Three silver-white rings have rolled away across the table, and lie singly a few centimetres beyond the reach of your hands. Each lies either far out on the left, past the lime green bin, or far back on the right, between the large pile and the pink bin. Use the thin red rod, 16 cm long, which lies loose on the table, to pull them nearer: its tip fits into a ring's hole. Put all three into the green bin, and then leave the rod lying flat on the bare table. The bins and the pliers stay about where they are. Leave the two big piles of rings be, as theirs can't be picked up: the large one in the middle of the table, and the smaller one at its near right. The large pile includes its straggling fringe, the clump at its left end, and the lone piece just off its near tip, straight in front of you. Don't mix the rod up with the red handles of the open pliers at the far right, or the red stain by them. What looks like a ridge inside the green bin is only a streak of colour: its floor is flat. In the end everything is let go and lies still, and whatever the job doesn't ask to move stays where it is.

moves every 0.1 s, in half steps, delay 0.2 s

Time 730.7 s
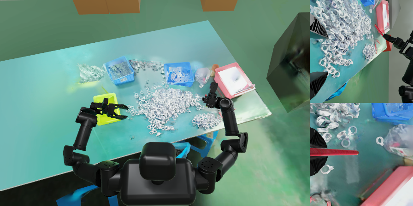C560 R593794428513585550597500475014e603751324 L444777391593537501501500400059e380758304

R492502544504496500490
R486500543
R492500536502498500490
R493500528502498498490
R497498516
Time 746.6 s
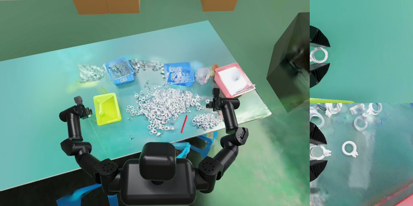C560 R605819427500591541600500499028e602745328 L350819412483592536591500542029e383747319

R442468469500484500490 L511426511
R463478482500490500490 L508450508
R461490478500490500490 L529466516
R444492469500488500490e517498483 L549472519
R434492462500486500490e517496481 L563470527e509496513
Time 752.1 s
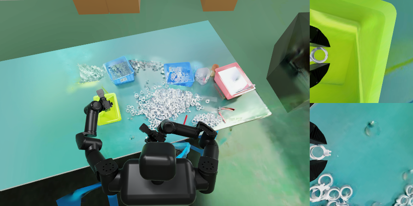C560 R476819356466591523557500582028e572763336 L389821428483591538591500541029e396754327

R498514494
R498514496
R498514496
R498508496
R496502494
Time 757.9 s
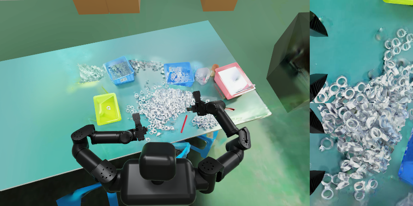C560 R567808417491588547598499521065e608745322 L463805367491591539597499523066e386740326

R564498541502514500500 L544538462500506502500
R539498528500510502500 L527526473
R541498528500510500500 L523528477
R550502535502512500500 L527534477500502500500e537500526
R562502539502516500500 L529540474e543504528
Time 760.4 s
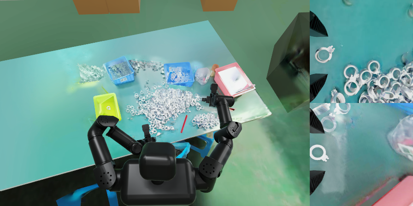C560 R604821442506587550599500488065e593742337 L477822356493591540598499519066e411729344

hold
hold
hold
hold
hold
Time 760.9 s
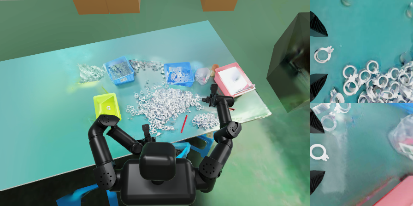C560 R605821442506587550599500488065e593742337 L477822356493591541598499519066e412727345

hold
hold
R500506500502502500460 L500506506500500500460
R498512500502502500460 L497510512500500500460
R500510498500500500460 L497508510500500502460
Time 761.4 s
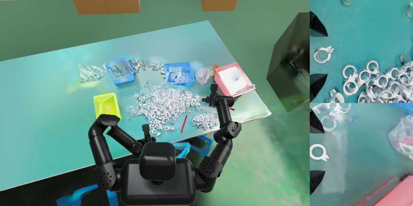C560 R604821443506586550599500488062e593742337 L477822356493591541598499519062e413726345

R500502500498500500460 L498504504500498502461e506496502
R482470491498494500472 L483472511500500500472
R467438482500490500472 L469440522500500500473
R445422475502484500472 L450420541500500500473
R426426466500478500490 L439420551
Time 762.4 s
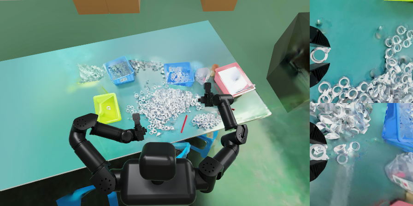C560 R585805433498587549600500504028e602742329 L461804368493592539598500518028e392709332

R448496469498490498490 L450484537
R434498464500484498490 L437480547
R459500476500490500490 L458486532
R461500478498492500490 L458492532
R447500471498488498490 L448498537
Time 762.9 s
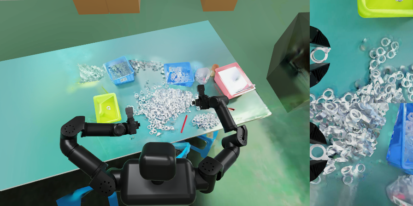C560 R572803426494587548599499514028e603745327 L450799377493591540598500518028e383705323

R432500466500484500490 L435498547e472514468
R457502476500490500490 L458498532e481516481
R459500478500492500490 L460498532
R445498471500490500490 L450498539
R432500466498486500490 L433496549
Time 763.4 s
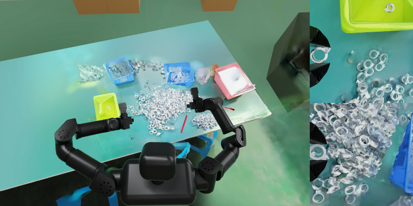C560 R561803420490588547597499523028e603747326 L439798385493592540598500518028e378707317

R457502478498490498490 L454498532
R457502476500490498490 L454498532
R445500471500488500490 L448500537
R432502464498484500490e492502508 L433498547e492512492
R457502476498490498490e498496506 L454498530e494512494
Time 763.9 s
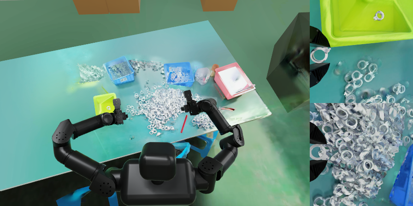C560 R549802415487588546595499530028e602749327 L429798392493592540598499518028e377707315

R459500478500492498490 L456500530
R445500473500490500490 L448500537
R432500464500484500490 L434500545
R457502476500490500490 L456500530
R457502476498490500490 L456508528
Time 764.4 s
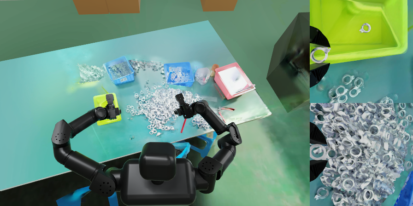C560 R535803407482589543592499539028e599750329 L416798402493591540598499518028e376708314

R445502471498488498490 L448516533
R432498464500486500490 L434520539
R457498478500490500490 L457514526e503514510
R459500478500490500490 L465530518e503524512
R447500471500488498490 L467548522
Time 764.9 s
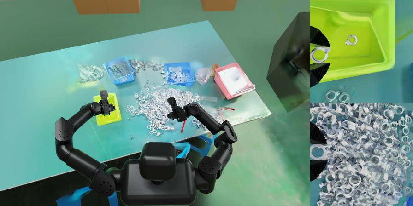C560 R521803400478589540587499549028e594752331 L404800411493591540598499518028e378708317

R432500462498486500490 L459560522
R457500478500492500490 L471540514
R459498480500492500490 L478536507
R447498471500488498490 L483542509
R432500464500486500490 L480552507
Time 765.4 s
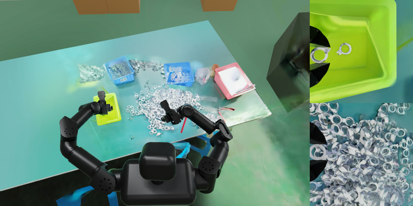C560 R508803393475589537582499557028e588754334 L396810416493591540598499519028e381713322

R457500478500490500490 L484534503
R459500478500490500490 L490524501
R447500473500488498490 L496522502
R434502464498486498490 L496526500
R461500480498492500490 L494518500
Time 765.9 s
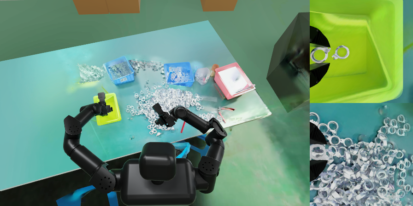C560 R495803386472589535576499565028e581755337 L393818418493591540598499519028e383717325

R463508480500492500490 L496508500e496512496
R449516473500488500490 L496502500e494510494
R434520462498484500490e457500512
R463514478498492498490e475494511 L496500500
R467520482500492498490 L494500500
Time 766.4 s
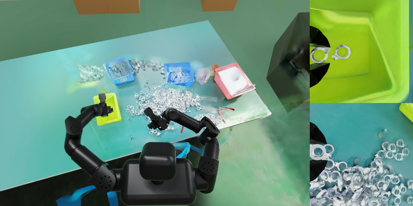C560 R481805379468590531569500572028e572756340 L393821418493591540598499519028e383719325

R457536480500488500490 L496500498
R452542469498486500490
R471530478498492498490
R477526483498492498490
R479530487498492500490e488498503
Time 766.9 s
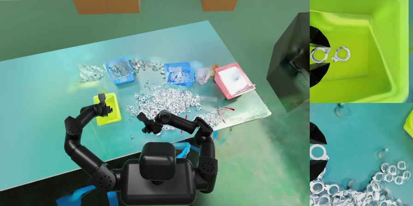C560 R470812374466590527562500578028e564758341 L393821418492591540598500519028e383719325

R481530485498492500490e490496503
R488522493
R488516493500496500490
R492510494
R498512496
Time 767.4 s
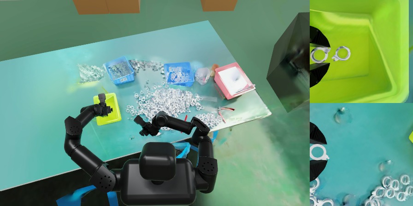C560 R465818371465590525558500582028e561758341 L393821418492591540598500519028e383719325

R500514498
R500514498e502492504
R500514498e502490506
R504512502
R502512500
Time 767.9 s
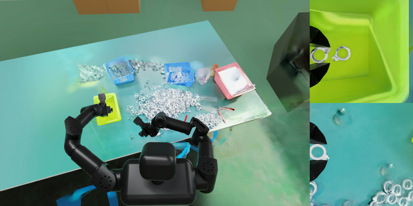C560 R464821370464590524557501582028e560758341 L393821417492591540598500519028e383719325

R502506500
R502504498
hold
hold
R500502498500500500538 L500500500500500500539
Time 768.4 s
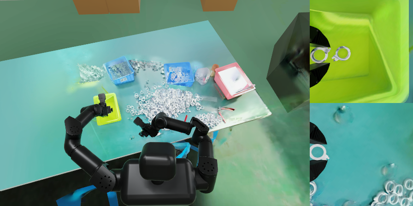C560 R464822371465590524557500582028e561758341 L393821417492591540598500519028e383719325

R500502498500500500538 L500500500500500500539
R502502500500500498534 L500500500500500500534
R500500500500500500517 L500500500500500500516
R500500500500500500505 L500500500500500500505
hold
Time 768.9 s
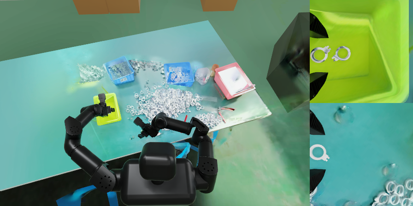C560 R464823371465590524557500582062e561758341 L393821417492591540598500519063e383719325

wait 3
R520474501500504500500 L508464496500502500500
R542448500502510500500 L517426491500506500500
R556450505504512502500 L535416490504508498500
R558464503504512504500 L543432482504510498500
R562472501502514502500 L549444475500512498500
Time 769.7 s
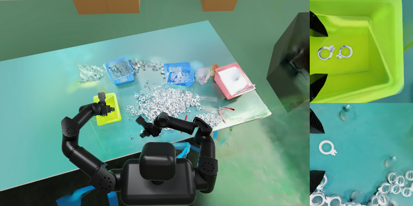C560 R470817370466590526561500579065e566757341 L395813415493591540599501516066e381716322

R538482498502508502500 L531462488500506498500
R538482500502508502500 L539478484502506498500e489506483
R554480499502510502500 L552488469500508500500e485512479
R564476503502514502500 L568490460500512498500
R538484500502508502500 L545492474500508498500
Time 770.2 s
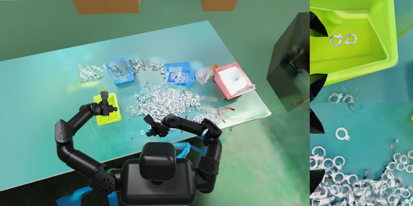C560 R483810371467589531569499573065e579757337 L404803410496591541600501509066e377713317

R538484500502508502500 L541494476500506498500
R554478499502510502500 L554494471502508498500
R566474502504514502500 L566498463500510498500
R540482500502508502500 L543498476
R540484498500508500500 L543498476500506500500
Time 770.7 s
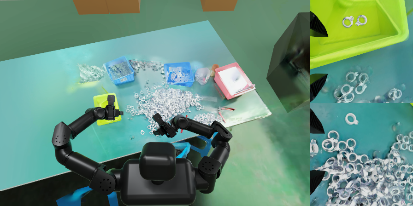C560 R497805371469588536576499565065e591754332 L418802401499591541600500501066e375714314

R552480499502510502500 L556498469500508500500
R564476503504514502500 L566500459500510498500e498514500
R540484498502508502500 L545500474500506498500e498516498
R540482500502508502500 L543502474500506498500
R552480499502512502500 L554500469500508500500
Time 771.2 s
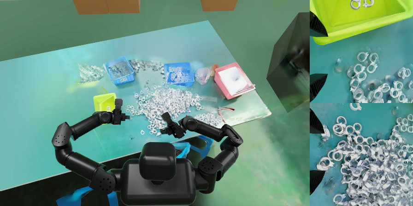C560 R510800372472587540581499558065e603751324 L430802394502591541600500495066e375715314

R564476501502514502500 L566502459500510500500
R540484498502508502500 L546500472500506498500
R542482500502508500500 L544508472498506498500
R552480499502510502500 L552512469500508500500
R564474503504514502500 L564518459500512500500
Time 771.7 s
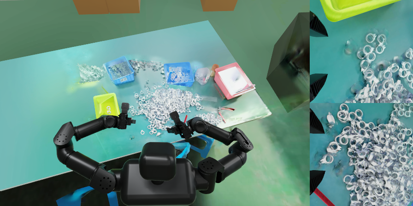C560 R523795372475586544586499550065e612745316 L442802386505591541599500489066e376717316

R540484500502508500500 L542512472500508498500
R532486498500506500500 L537522474498506498500e509522515
R540484498500508502500 L546534472500506500500e515530521
R550480503502510502500 L556542463498510500500
R532488500502506502500 L537528474498508500500
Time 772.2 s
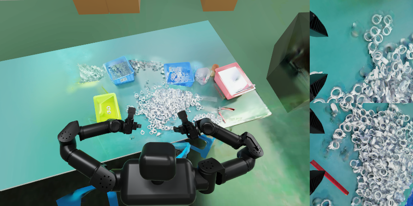C560 R535791372478585547590500543065e619739308 L454806379507591541598500482066e378719319

R510496499 L527528481498506500500
L525532483
L525532479498504500500
L521526483500506500500
L517522487
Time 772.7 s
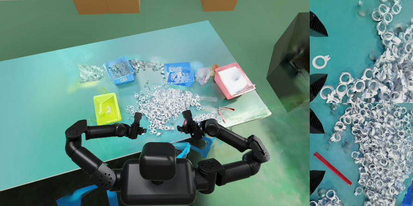C560 R540789372479585549592500539065e623734302 L463814374510591540597500476066e382724325

L511514491
L506514494
L504514498
L502516496
L500516498
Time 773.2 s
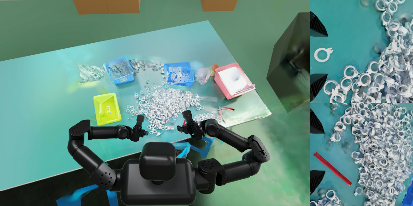C560 R540789372479585549592500539065e623734302 L466818371511591540597500474066e384726327

L502516498
L502516500
L502512500
L500506500e498510496
Le496508496
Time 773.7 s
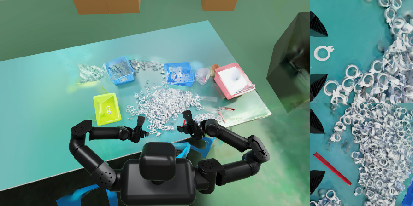C560 R540789372479585549592500539065e623734302 L467821371511591540597500474066e385728327

hold
L498502504
L498502504
hold
hold
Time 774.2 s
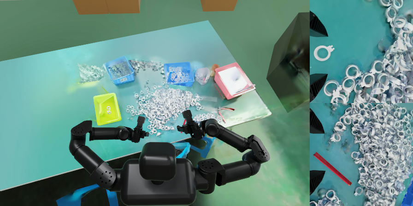C560 R540789372479585549592500539065e623734302 L467822371511591540597500474066e385730327

hold
L498506504500502500460
L497512510500502500460
L496510508498500500460
L498504502498500500462
L484470507500496500473
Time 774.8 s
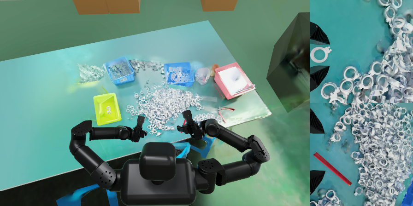C560 R540789372479585549592500539065e623734302 L466823372511591540596500473034e385729327

L467438514500494500473
L446418533502490500473
L432418542502486500490
L421424548504484500490e461478450
L417428550504484500490e467486450
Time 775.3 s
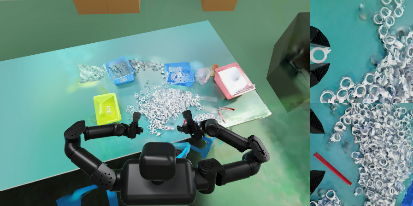C560 R540789372479585549592500539065e623734302 L458812375509592539598499479028e380724322

L426450544502486498490
L434466541502488500490
L436476535500490500490
L461482524502494498490
L457490524502492500490
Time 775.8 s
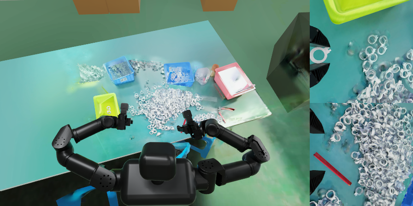C560 R540789372479585549592500539065e623734302 L440801385504591540599500489028e374720313

L446496529500492500490
L432494536500490500490
L455496524502492500490
L455496524502492500490
L446498529500492500490
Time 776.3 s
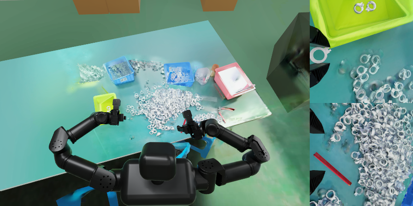C560 R540789372479585549592500539065e623734302 L427799392502592540600499496028e372719309

L430496536500490500490
L457498522500494500490e498512496
L457506522502492502490e498514498
L449516525500490500490
L434518531500488500490
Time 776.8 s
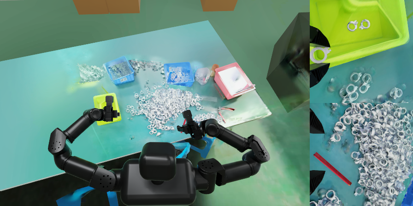C560 R540789372479585549592500539065e623734302 L414798399499591541600500502028e371720308

L459514518500494500490
L469530512498494500490
L467550516498492500490
L461556516500488500490
L474538509500492500490
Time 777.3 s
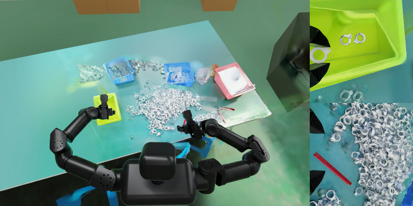C560 R540789372479585549592500539065e623734302 L403804405497591541600499509028e372722310

L484534505500496500490
L488534507500496500490
L488536503498494502490
L490528503
L494522502e502518502
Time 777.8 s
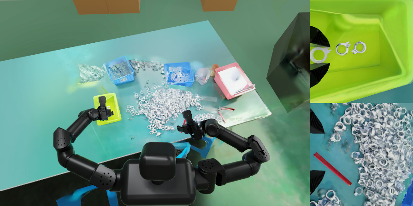C560 R540789372479585549592500539065e623734302 L397814407494591541599499515028e373725312

L496512502e500516498
L498510500
L498510502
L500512500
L500512502
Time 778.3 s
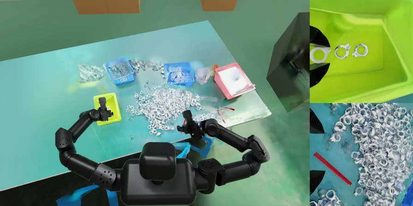C560 R540789372479585549592500539065e623734302 L396818407493591540599500516028e374728313

L500514500
L500512500
L500506500
hold
hold
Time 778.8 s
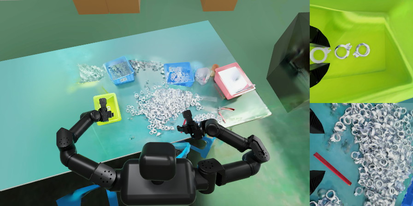C560 R540789372479585549592500539065e623734302 L396821407493591540599500516028e374729313

hold
L500500500500498500539
L500500500500498500539
L500502500500500498534
L500500500500500498516
L498500498500498500505
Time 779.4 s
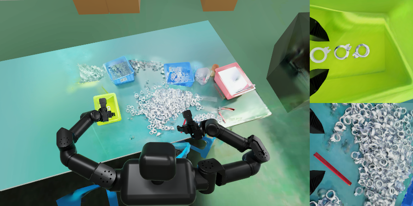C560 R540789372479585549592500539065e623734302 L396821408493591540599500517050e374729313

hold
hold
hold
L500468500
L502438500
L500410498
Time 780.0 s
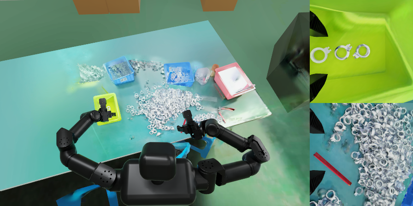C560 R540789372479585549592500539065e623734302 L396821407493591540598500517066e374729313

L503404486
L501406472
L504410460
L502420456
L504424458
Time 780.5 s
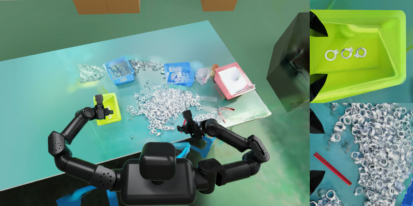C560 R540789372479585549592500539065e623734302 L396800402493592540598499518066e370723306

L503456476
L502482496
hold
hold
hold
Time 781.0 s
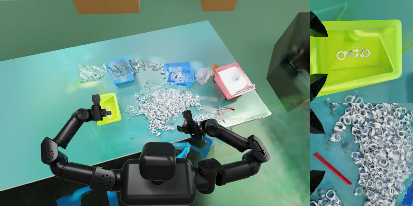C560 R540789372479585549592500539065e623734302 L396789395494591540598499518066e367721299

hold
hold
hold
hold
hold
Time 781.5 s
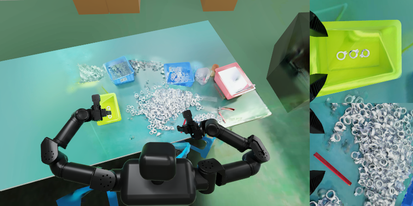C560 R540789372479585549592500539065e623734302 L396789395493591540598499518066e367721299

hold
hold
hold
hold
hold
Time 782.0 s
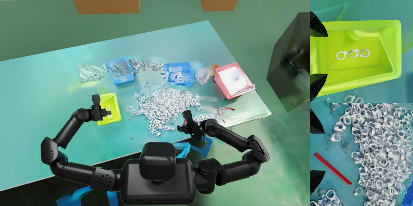C560 R540789372479585549592500539065e623734302 L396789395493591540598499518066e367721299

done
